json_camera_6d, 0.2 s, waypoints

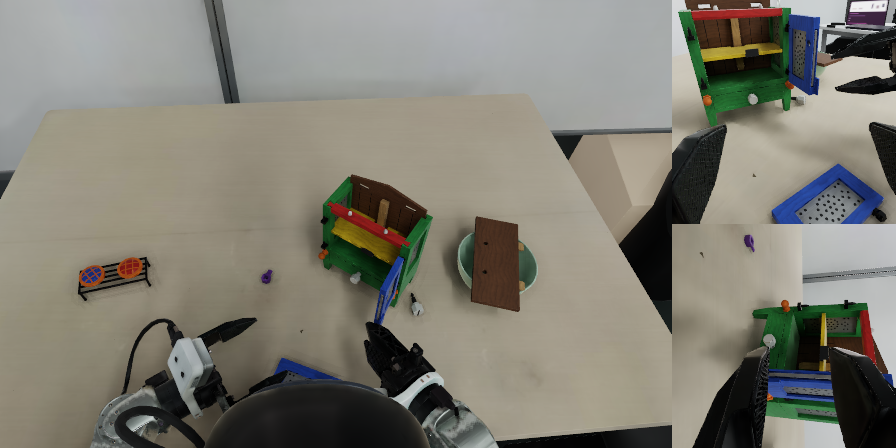R 49 154 596, -53 -50 68, 3 -82 -57, 33. L -93 161 569, 83 -41 37, 55 66 -51, 81. Camera 671, 2 -63 -78
{"right": {"position": [0.049, 0.154, 0.596], "rotation": [-0.845, 0.284, -0.453, 0.034, -0.818, -0.575], "gripper": 0.033}, "left": {"position": [-0.093, 0.161, 0.569], "rotation": [0.029, -0.630, -0.776, 0.551, 0.658, -0.514], "gripper": 0.081}}

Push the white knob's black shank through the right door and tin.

{"right": {"position": [0.050, 0.164, 0.594], "rotation": [-0.845, 0.113, -0.523, 0.190, -0.850, -0.491], "gripper": 0.036}, "left": {"position": [-0.093, 0.161, 0.569], "rotation": [0.028, -0.630, -0.776, 0.550, 0.658, -0.514], "gripper": 0.082}}
